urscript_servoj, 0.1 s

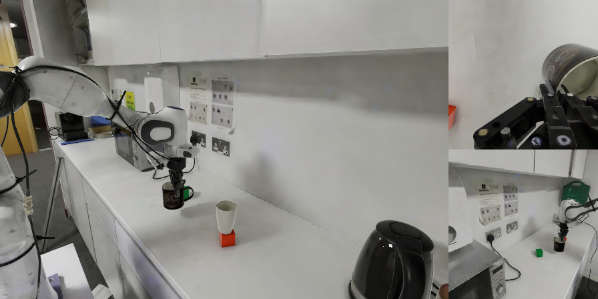R joints 0 -6 -7 -127 0 120 4, 499 -59 130, -2 2 -100, 19 98 1, 5. Camera 87 -786 577, 64 70 -30, 74 -67 3
servoj([0.0058, -0.1005, -0.1282, -2.2237, 0.0074, 2.1004, 0.0736])
rq_move(241)

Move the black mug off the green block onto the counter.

servoj([-0.0274, -0.2056, -0.1559, -2.3593, -0.0337, 2.1537, 0.0296])
rq_move(255)
